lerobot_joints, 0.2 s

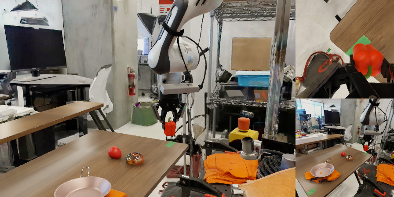R joints -8 36 -16 -116 16 150 12, 539 -247 76, -2 0 -100, 73 69 -1, 43. Camera 160 694 398, 44 -87 -20, -89 -45 0
{"j1.pos": -8.4, "j2.pos": 36.3, "j3.pos": -15.6, "j4.pos": -115.5, "j5.pos": 15.5, "j6.pos": 150.1, "j7.pos": 11.7, "grip.pos": 48}

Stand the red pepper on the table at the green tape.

{"j1.pos": -10.6, "j2.pos": 41.6, "j3.pos": -13.3, "j4.pos": -112.5, "j5.pos": 17.6, "j6.pos": 154.3, "j7.pos": 10.0, "grip.pos": 2}
